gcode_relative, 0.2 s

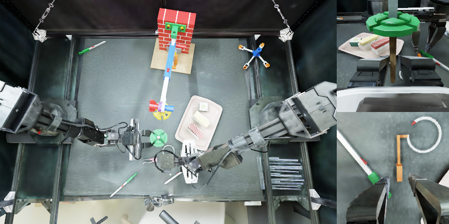R -169 -77 43, 0 25 -97, 100 2 1, 23. L -86 19 96, 0 -96 -27, -100 0 -2, 10. Camera -165 -10 877, 23 -1 -97, -1 -100 1

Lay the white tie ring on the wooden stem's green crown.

T1 G91 G1 X1.0 Y1.1 Z-5.6 A0.0 B-0.1 C-0.3 S22.6
T2 G91 G1 X0.0 Y0.0 Z0.0 A0.0 B0.0 C0.0 S0.0
